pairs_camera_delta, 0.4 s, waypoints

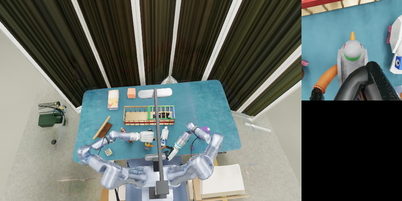R 82 398 1257, -58 1 81, -11 99 -9, 29, tips -37 93 116, -58 118 140, -43 77 79, -57 76 66, -73 78 57. L -16 288 1285, 5 35 94, 98 15 -11, 49, tips 15 88 126, 34 135 143, 30 84 80, 44 81 69, 59 84 56. Camera 1354, -2 -51 -86

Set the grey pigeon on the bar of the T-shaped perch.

R: position x=+2 y=+2 z=-1 rotation rx=-0.1 ry=+0.1 rz=-0.4 grip=+6 thumb thumb_x=+0 thumb_y=+0 thumb_z=-1 index index_x=+0 index_y=+0 index_z=+0 little little_x=+0 little_y=+0 little_z=+0 | L: position x=-126 y=-76 z=-20 rotation rx=-1.1 ry=-11.7 rz=-23.5 grip=-49 thumb thumb_x=+0 thumb_y=+0 thumb_z=+0 index index_x=+0 index_y=-1 index_z=+0
